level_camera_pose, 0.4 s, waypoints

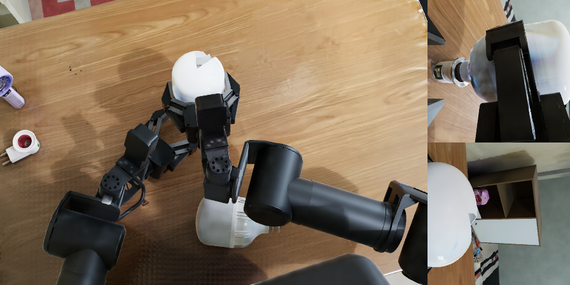R -31 921 350, -20 29 94, 98 4 19, 96. L -59 1003 287, 58 38 72, 78 0 -63, 63. Camera 1044, 0 97 24, 100 0 0
R492730337480529594598504519096 L485751322558538572578500437063

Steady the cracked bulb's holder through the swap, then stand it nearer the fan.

R492730338480529594598504519056 L492756330558538572578500437062
